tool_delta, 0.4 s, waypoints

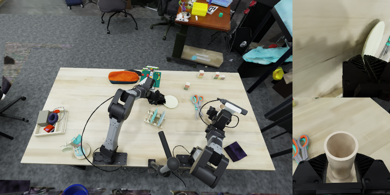R 485 881 453, 48 47 74, 84 1 -54, 52. L 141 978 572, 70 71 5, 70 -70 14, 6. Camera 1004, 2 85 53, 100 -2 0

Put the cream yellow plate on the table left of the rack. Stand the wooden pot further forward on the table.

R516499496500505500459 L507514481499505502494
